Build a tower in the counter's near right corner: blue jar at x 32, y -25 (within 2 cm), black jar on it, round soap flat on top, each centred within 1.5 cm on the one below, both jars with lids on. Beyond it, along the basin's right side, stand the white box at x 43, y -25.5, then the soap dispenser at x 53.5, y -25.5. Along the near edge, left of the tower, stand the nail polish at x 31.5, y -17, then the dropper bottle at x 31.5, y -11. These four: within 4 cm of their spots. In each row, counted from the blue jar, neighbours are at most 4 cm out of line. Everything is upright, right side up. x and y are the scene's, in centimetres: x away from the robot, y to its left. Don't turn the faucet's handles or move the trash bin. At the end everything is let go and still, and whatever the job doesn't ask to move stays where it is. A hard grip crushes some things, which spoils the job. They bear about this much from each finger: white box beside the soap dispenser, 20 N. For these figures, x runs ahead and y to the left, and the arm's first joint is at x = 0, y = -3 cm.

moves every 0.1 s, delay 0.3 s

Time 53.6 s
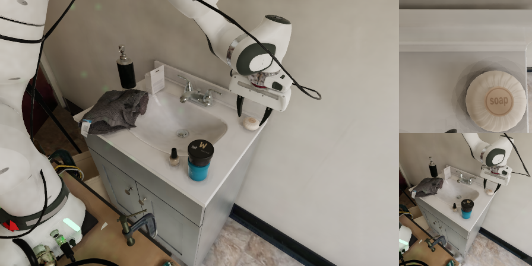C543 R555624401503600505583500444079e463504344

R518526522
R523518526
R522512523
R518509518
R513508513
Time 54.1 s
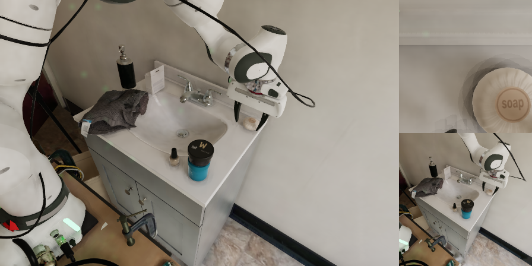C543 R555631403502600504583500444079e465507346

R510508510
R508507508
R506505505
R504502502
R502499500
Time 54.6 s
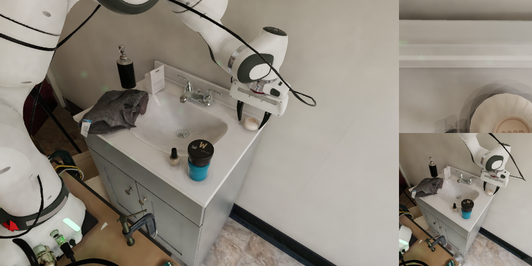C543 R558633407504600505583500444079e467511349

R501498499
R499497499
R498498499500499501460
R497498499500499501460
R497499499500499501460
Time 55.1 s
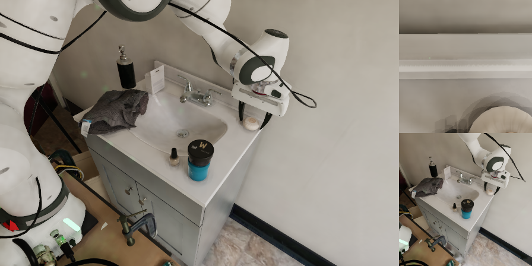C543 R560634407504600506582500443079e469513349

R498499498500499500460
R498499498500499500460
R498499498500499500460
R495487494
R492475490
